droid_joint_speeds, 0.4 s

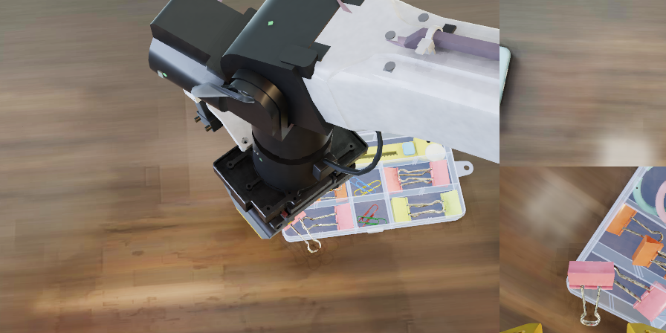R joints 52 116 91 -65 -2 18, 230 -5 75, -4 2 -100, 56 -83 -4, 33. L joints 14 76 97 -84 7 12, 270 354 321, 48 -1 -88, -1 -100 1, 94. Camera 12 17 707, 37 1 -93, -7 -100 -4

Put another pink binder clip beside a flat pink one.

[0.02, 0.03, -0.04, 0.08, 0.04, -0.01, 0.64, 0.00, 0.00, 0.00, 0.00, 0.00, 0.00, 0.00]
